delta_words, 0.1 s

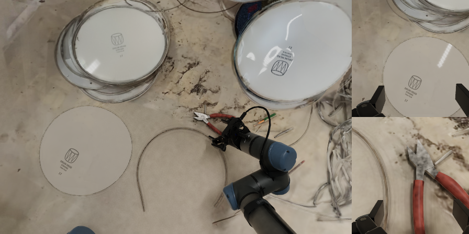R 171 755 73, -45 82 36, 62 0 78, 87. L -499 391 -75, 3 89 46, 100 -2 -2, 88. Camera 794, -1 99 17, 100 1 0

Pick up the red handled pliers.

R right 0 tipaway 0 close 4 L close 4
